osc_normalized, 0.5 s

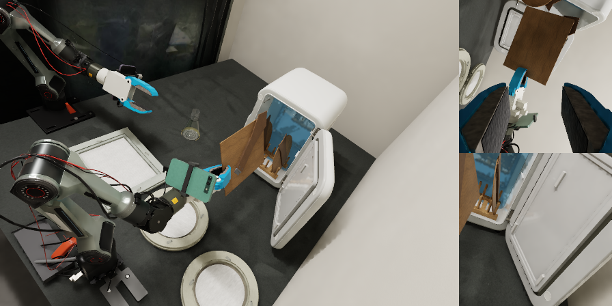R 390 -308 220, 95 27 -17, 32 -84 43, 3. L 269 46 234, 55 -84 -1, 36 22 91, 51. Camera -44 -707 863, 52 50 -69, 83 -50 27

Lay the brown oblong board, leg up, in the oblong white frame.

[-0.086, 0.170, 0.081, -0.554, -0.156, 0.006, 1.00, 0.000, 0.000, 0.000, 0.000, 0.000, 0.000, 0.36]
